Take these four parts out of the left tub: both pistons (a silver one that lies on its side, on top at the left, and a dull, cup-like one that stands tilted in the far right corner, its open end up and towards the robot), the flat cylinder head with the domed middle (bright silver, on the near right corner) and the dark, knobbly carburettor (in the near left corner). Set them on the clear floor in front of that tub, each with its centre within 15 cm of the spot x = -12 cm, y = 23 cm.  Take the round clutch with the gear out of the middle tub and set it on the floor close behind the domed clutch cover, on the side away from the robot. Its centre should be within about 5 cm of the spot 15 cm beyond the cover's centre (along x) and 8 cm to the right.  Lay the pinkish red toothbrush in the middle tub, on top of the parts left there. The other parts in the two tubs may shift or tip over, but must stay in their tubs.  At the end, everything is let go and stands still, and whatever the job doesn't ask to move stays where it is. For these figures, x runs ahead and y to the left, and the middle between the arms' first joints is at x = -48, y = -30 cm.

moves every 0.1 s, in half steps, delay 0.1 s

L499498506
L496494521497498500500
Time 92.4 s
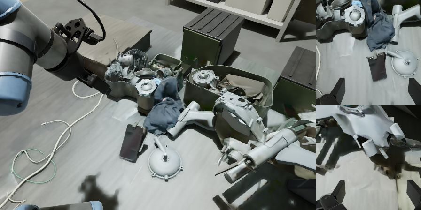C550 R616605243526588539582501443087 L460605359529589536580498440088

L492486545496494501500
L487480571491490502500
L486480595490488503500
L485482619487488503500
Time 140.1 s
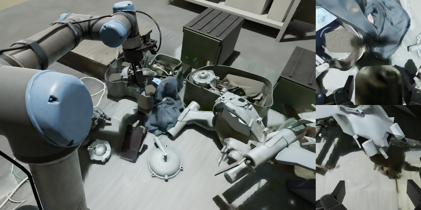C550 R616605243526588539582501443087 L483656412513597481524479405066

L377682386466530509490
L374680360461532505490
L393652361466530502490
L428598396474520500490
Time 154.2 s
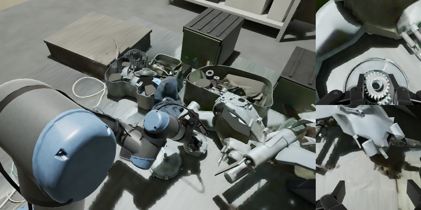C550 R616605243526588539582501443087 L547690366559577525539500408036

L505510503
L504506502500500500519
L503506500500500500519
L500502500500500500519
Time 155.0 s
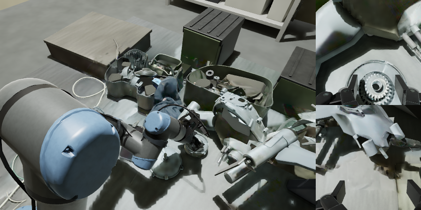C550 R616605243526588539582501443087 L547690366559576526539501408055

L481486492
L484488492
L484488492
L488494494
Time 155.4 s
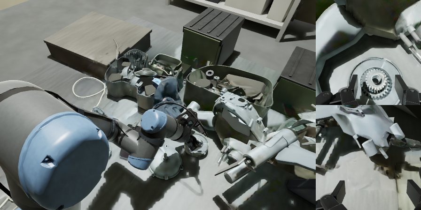C550 R616605243526588539582501443087 L545686365559576526539501408055

L492500496
L496506498
L496506498
L496506498
L497506500
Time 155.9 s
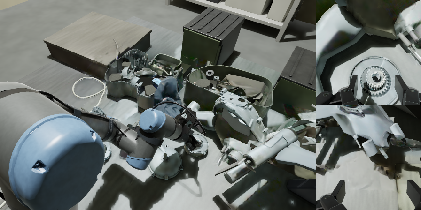C550 R616605243526588539582501443087 L544685364559576526539501408055

L498504501
hold
hold
L499502488497502502500
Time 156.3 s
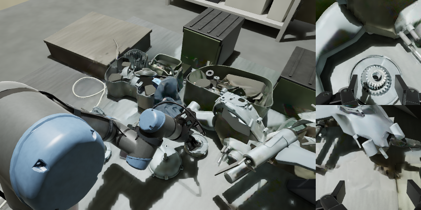C550 R616605243526588539582501443087 L543686364559576526539500408055

L494506457493504508500
L485508413489506519500
L472510367487510528500
L451514335484512535500
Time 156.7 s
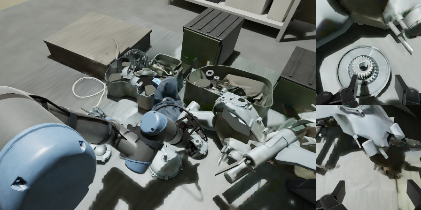C550 R616605243526588539582501443087 L541688354554582520537499407055

L427518311484516541500
L402518302485518545500
L382518305487520548500
L366516320490520546500
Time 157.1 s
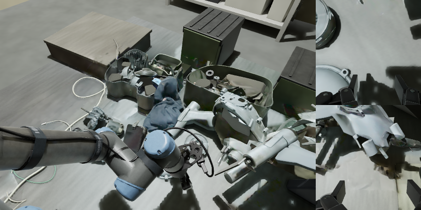C550 R616605243526588539582501443087 L527691321531595507528497404055

L363514343493520543500
L372510374497520538500
L397508408498516530500
L433504444499510518500
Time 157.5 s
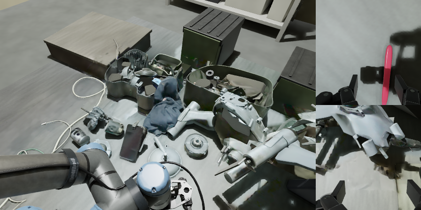C550 R616605243526588539582501443087 L504694294506600500516499401055

L470500475501504507500
L492498493
hold
hold
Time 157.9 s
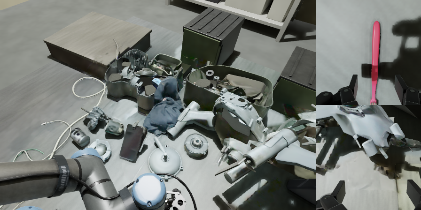C550 R616605243526588539582501443087 L497694289500600500513500401055

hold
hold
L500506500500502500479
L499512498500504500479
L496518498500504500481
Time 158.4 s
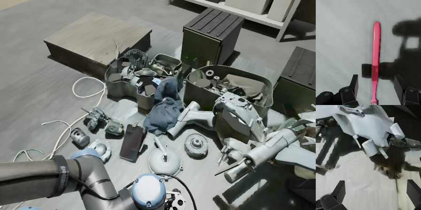C550 R616605243526588539582501443087 L497694289500600500512500401046

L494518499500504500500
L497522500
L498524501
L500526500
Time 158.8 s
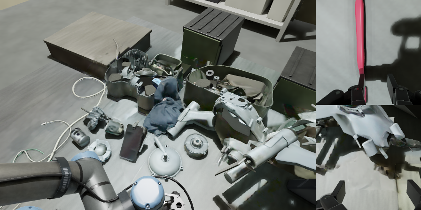C550 R616605243526588539582501443087 L497698288500600500510500401034

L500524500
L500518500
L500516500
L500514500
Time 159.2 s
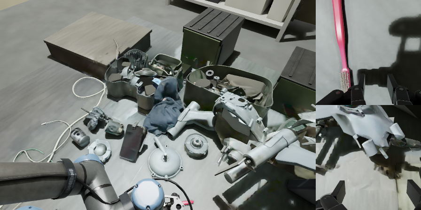C550 R616605243526588539582501443087 L497702289500600500510500401034

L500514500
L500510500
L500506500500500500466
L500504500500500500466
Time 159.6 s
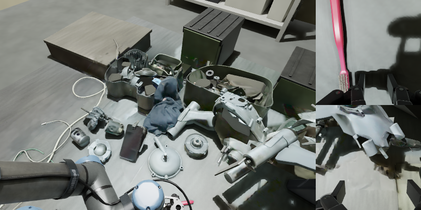C550 R616605243526588539582501443087 L497704289500600500510500401034

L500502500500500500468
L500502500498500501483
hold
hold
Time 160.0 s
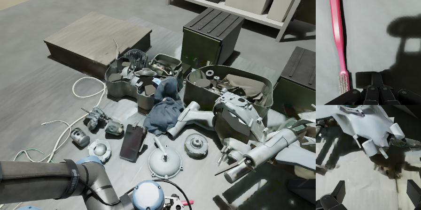C550 R616605243526588539582501443087 L497704288500600500510500401000

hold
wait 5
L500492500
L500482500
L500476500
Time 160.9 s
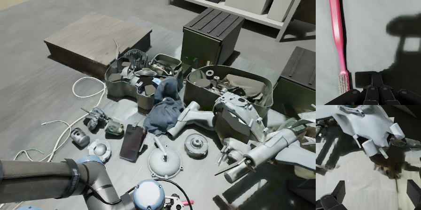C550 R616605243526588539582501443087 L497704289500600500510500401000

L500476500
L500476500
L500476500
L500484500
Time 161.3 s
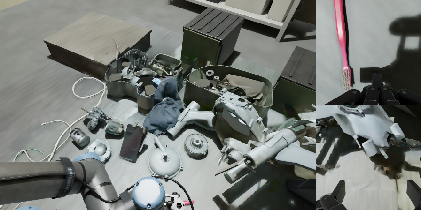C550 R616605243526588539582501443087 L497699289500600500510500401000

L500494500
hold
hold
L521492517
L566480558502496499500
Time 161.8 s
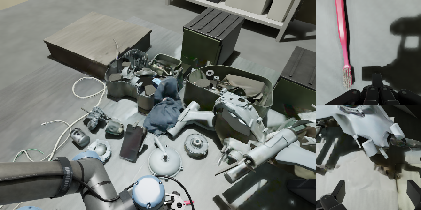C550 R616605243526588539582501443087 L497698289500600500510500401000

L606474595500492500500
L599480590500492500500
L551492549
L511500511
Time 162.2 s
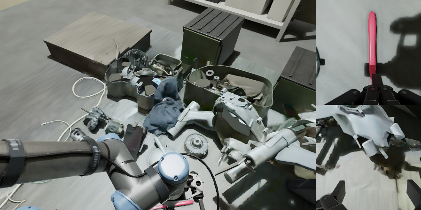C550 R616605243526588539582501443087 L513694302500600500514500401000

hold
hold
hold
L502506499500500500534
L506512501500500500534
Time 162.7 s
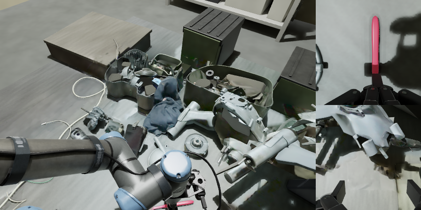C550 R616605243526588539582501443087 L513694303500600500514500401001

L507518499500500500532
L507518499500500500520
L504520499500500500508
L502524499
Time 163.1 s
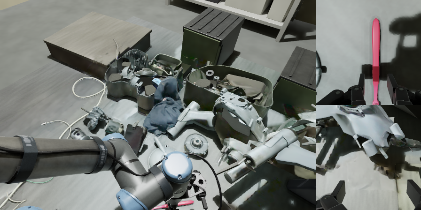C550 R616605243526588539582501443087 L514697304500600500514500401034

L500528497
L500526497
L499518498
L499516498
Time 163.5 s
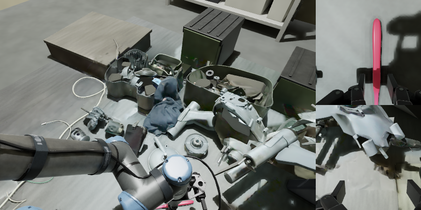C550 R616605243526588539582501443087 L515701304500600500514500401034

L499516498
L499516498
L499512498
L499506498500500500466
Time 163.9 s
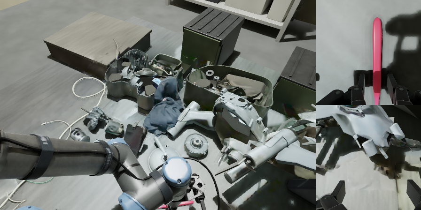C550 R616605243526588539582501443087 L515703304500600500514500401034

L499504498500500500466
L499502498500500500468
L500500500500500500483
L499500498498500501491
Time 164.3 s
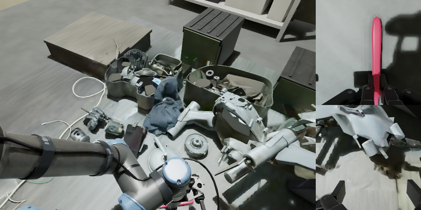C550 R616605243526588539582501443087 L515704304500600500514500401010

L499500498498500501491
L502500499500500500491
hold
hold
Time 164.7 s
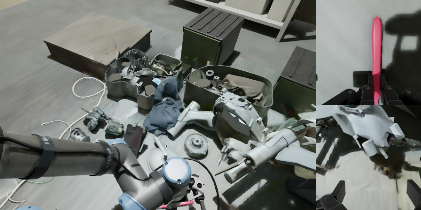C550 R616605243526588539582501443087 L515704303500600500514500401010

hold
hold
L499492498
L500484500
L500476500
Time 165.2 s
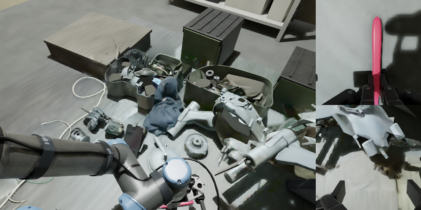C550 R616605243526588539582501443087 L514704303500600500514500401010

L502474503
L502474503
L502474503
L502482503
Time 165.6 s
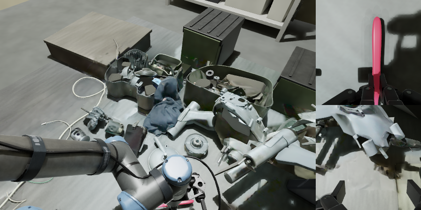C550 R616605243526588539582501443087 L514700303500600500514500401010

L502490503
L504496502
L502496503
hold
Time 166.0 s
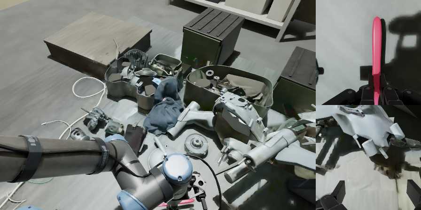C550 R616605243526588539582501443087 L514698303500600500514500401010

hold
L516486520500500497491
L555452573506500488491
L601400647511500476491
L624350718520500467491
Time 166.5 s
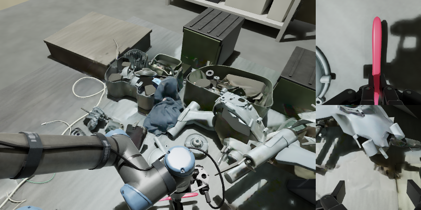C550 R616605243526588539582501443087 L520693311505600502514501401010

L581390658513500477491
L569370678518498478491
L556344700521498475491
L548358681521498478491
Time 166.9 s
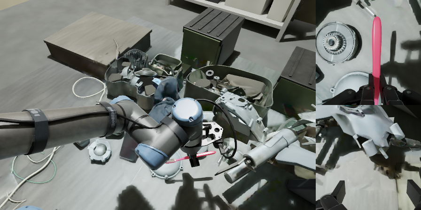C550 R616605243526588539582501443087 L537669344521597513515510402010

L521370656519500482491
L510382635520500487491
L507376642520500487491
L500448561508500494491
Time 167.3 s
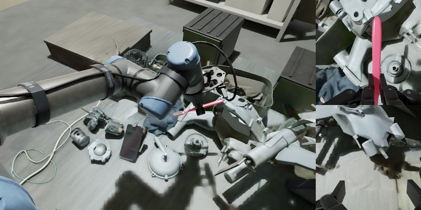C550 R616605243526588539582501443087 L542642376532591527518522404010

L500490516
hold
hold
hold
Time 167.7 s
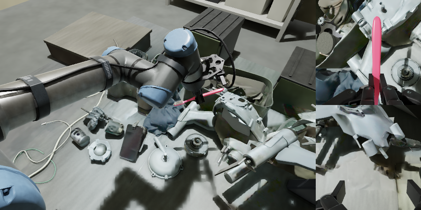C550 R616605243526588539582501443087 L542638380534590528518523404010

L507502505501502502491
L523498523501508502491
L550494547504516502491
L577494569504524502491
L597500587507530502491
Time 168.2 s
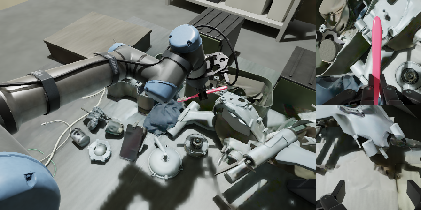C550 R616605243526588539582501443087 L547638386535590527512525404010

L612508597508534504491
L620518604510538503491
L625528603510540503491
L622540600510542503491
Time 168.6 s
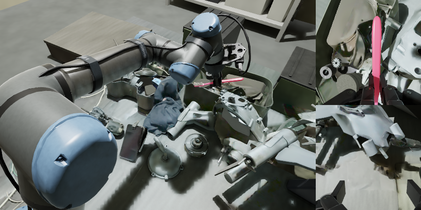C550 R616605243526588539582501443087 L567639404539589524491530405010

L617550591510540503491
L606556579511538501491
L592556565511532501491
L575552550508528501491
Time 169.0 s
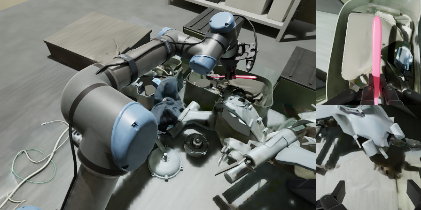C550 R616605243526588539582501443087 L587648420543588520468536412010

L556542535506522501491
L533528520503514500491
L516514508503506500491
L506504501
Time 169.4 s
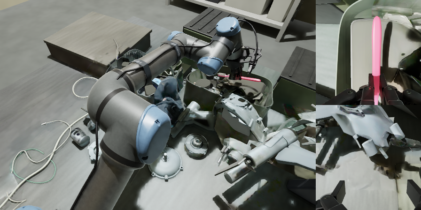C550 R616605243526588539582501443087 L596655426545587518458539418010

hold
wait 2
L504508499
L508514501
L510520503
